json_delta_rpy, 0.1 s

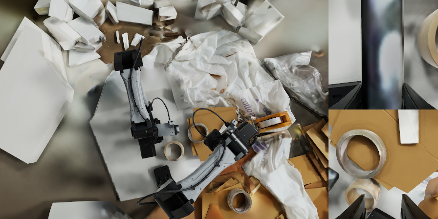R 229 -61 190, -6 20 -98, 48 -85 -20, 36. L 40 59 93, 33 3 -94, -13 -99 -7, 39. Camera 20 -84 1113, 7 22 -97, 95 -30 0

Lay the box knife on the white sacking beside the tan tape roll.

{"right": {"position": {"x": -1.5, "y": 4.7, "z": -1.0}, "rotation": {"roll": -2.0, "pitch": 0.8, "yaw": -1.1}, "grip": 0.36}, "left": {"position": {"x": -0.2, "y": -2.2, "z": -11.3}, "rotation": {"roll": -0.6, "pitch": 0.0, "yaw": 0.0}, "grip": 0.29}}
